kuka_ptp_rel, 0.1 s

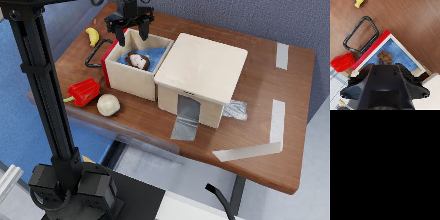R joints 15 13 9 1 67 -33, 325 93 115, -1 1 -100, 75 -66 -1, 42. Camera -81 -176 520, 53 25 -81, 43 -90 0

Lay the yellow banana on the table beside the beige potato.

PTP_REL {A1 1.65, A2 1.91, A3 -3.33, A4 -0.02, A5 1.48, A6 1.69}
GRIP(42.6)
